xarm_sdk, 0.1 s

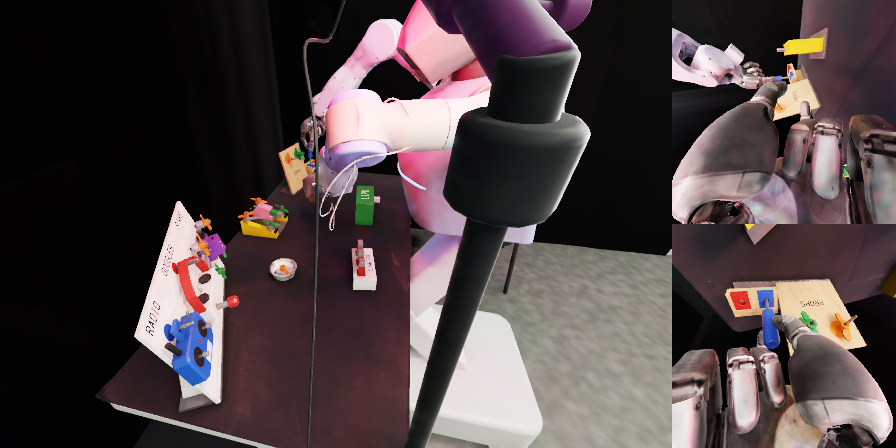R 538 -428 151, 0 -1 -100, -49 87 -1, 18, tips -49 -75 197, -46 -102 198, -28 -75 101, -8 -76 93, 11 -84 84. L 429 -141 139, -14 -93 -33, 71 14 -69, 33, tips -49 74 196, -47 116 195, -28 79 96, -7 80 91, 13 87 82. Camera 236 816 597, 12 -82 -55, -99 -15 0
right.set_servo_cartesian([537.8, -428.1, 151.5, -179.4, -0.6, -150.9])
right.set_gripper_position(164)
right.move_thumb(-48.8, -75.5, 196.9)
right.move_index(-46.2, -102.4, 197.5)
right.move_middle(-28.2, -74.5, 100.8)
right.move_ring(-8.4, -76.0, 92.9)
right.move_little(11.3, -83.9, 83.7)
left.set_servo_cartesian([429.4, -140.6, 139.2, -115.3, 39.9, 154.8])
left.set_gripper_position(290)
left.move_thumb(-49.2, 73.7, 195.7)
left.move_index(-47.3, 116.1, 194.9)
left.move_middle(-27.7, 78.8, 96.3)
left.move_ring(-6.8, 80.2, 90.7)
left.move_little(12.5, 86.6, 82.2)

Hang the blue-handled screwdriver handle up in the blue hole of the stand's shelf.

right.set_servo_cartesian([537.6, -427.0, 147.5, -179.2, -0.6, -150.9])
right.set_gripper_position(89)
right.move_thumb(-49.0, -75.1, 197.1)
right.move_middle(-28.1, -74.5, 100.9)
left.set_servo_cartesian([429.4, -140.5, 139.3, -115.3, 39.9, 154.8])
left.set_gripper_position(309)
left.move_thumb(-49.1, 74.0, 195.7)
left.move_index(-47.2, 115.8, 194.8)
